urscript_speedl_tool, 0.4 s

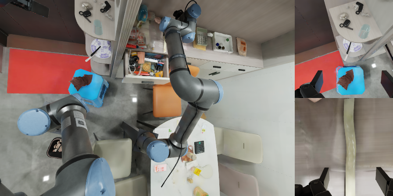R 468 798 590, 0 99 12, 100 0 -2, 72. L -224 440 322, 15 87 47, 95 0 -31, 88. Camera 1086, 34 94 9, 94 -34 0

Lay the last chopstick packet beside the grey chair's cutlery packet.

speedl(in_tool([0.019, 0.001, 0.049, 0.00, 0.00, 0.00]), a=5) # right
rq_move(97) # right
speedl(in_tool([0.000, 0.000, 0.000, 0.00, 0.00, 0.00]), a=5) # left
rq_move(0) # left
